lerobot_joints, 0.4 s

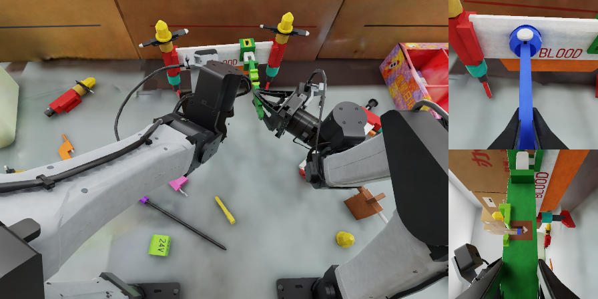R joints -2 110 31 82 -52 91, 401 -82 150, 65 76 3, 4 1 -100, 30. L joints -31 95 55 5 -30 -22, 428 37 148, 87 6 -49, 9 -99 4, 10. Camera 80 6 553, 43 -1 -90, -3 -100 0
{"right_j1.pos": -2.1, "right_j2.pos": 110.5, "right_j3.pos": 31.4, "right_j4.pos": 82.2, "right_j5.pos": -51.5, "right_j6.pos": 90.9, "right_grip.pos": 30, "left_j1.pos": -31.3, "left_j2.pos": 95.4, "left_j3.pos": 55.0, "left_j4.pos": 5.5, "left_j5.pos": -30.4, "left_j6.pos": -22.3, "left_grip.pos": 10}

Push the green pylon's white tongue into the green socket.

{"right_j1.pos": -2.9, "right_j2.pos": 112.5, "right_j3.pos": 28.5, "right_j4.pos": 87.6, "right_j5.pos": -52.3, "right_j6.pos": 93.8, "right_grip.pos": 0, "left_j1.pos": -31.0, "left_j2.pos": 95.1, "left_j3.pos": 54.5, "left_j4.pos": 5.7, "left_j5.pos": -28.6, "left_j6.pos": -21.5, "left_grip.pos": 0}
